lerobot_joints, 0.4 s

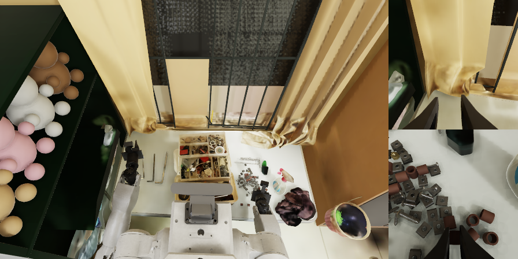R joints 31 -21 -2 116 -37 -34 -27, 403 -361 21, 70 -20 -68, -26 -96 1, 11. L joints -13 29 8 -127 37 31 -23, 555 366 332, 98 14 -16, 14 -99 0, 23. Camera -89 -1 1424, 56 3 -83, 2 -100 -2
{"right_j1.pos": 31.2, "right_j2.pos": -21.1, "right_j3.pos": -2.3, "right_j4.pos": 116.1, "right_j5.pos": -36.8, "right_j6.pos": -33.9, "right_j7.pos": -26.5, "right_grip.pos": 12, "left_j1.pos": -13.4, "left_j2.pos": 29.2, "left_j3.pos": 7.7, "left_j4.pos": -127.4, "left_j5.pos": 36.9, "left_j6.pos": 31.2, "left_j7.pos": -23.4, "left_grip.pos": 26}

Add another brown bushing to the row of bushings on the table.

{"right_j1.pos": 31.0, "right_j2.pos": -21.0, "right_j3.pos": -2.2, "right_j4.pos": 116.0, "right_j5.pos": -37.0, "right_j6.pos": -34.4, "right_j7.pos": -26.7, "right_grip.pos": 1, "left_j1.pos": -13.4, "left_j2.pos": 29.2, "left_j3.pos": 7.7, "left_j4.pos": -127.4, "left_j5.pos": 36.9, "left_j6.pos": 31.2, "left_j7.pos": -23.4, "left_grip.pos": 27}
